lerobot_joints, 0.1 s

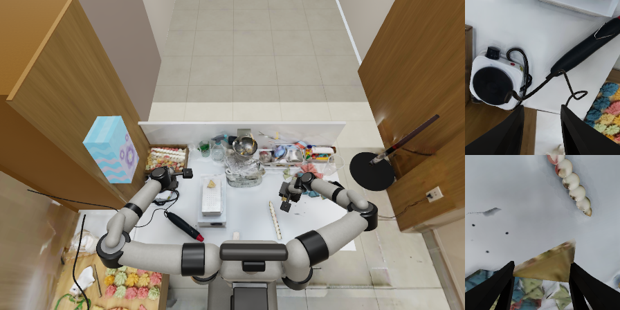R joints -76 57 -96 -97 -31 -25 -47, 351 -218 128, -1 1 -100, 39 92 0, 47. L joints -86 84 -85 -115 12 34 -67, 341 344 285, 0 0 -100, -97 -26 0, 33. Camera -111 47 1346, 50 2 -86, 1 -100 -1
{"right_j1.pos": -75.7, "right_j2.pos": 57.3, "right_j3.pos": -96.3, "right_j4.pos": -97.4, "right_j5.pos": -30.9, "right_j6.pos": -25.2, "right_j7.pos": -47.0, "right_grip.pos": 53, "left_j1.pos": -86.2, "left_j2.pos": 84.0, "left_j3.pos": -85.1, "left_j4.pos": -115.0, "left_j5.pos": 11.8, "left_j6.pos": 33.8, "left_j7.pos": -67.1, "left_grip.pos": 37}

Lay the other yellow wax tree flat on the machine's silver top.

{"right_j1.pos": -77.3, "right_j2.pos": 55.1, "right_j3.pos": -96.1, "right_j4.pos": -101.3, "right_j5.pos": -27.3, "right_j6.pos": -20.2, "right_j7.pos": -50.7, "right_grip.pos": 51, "left_j1.pos": -86.2, "left_j2.pos": 84.0, "left_j3.pos": -85.1, "left_j4.pos": -115.0, "left_j5.pos": 11.8, "left_j6.pos": 33.8, "left_j7.pos": -67.1, "left_grip.pos": 37}
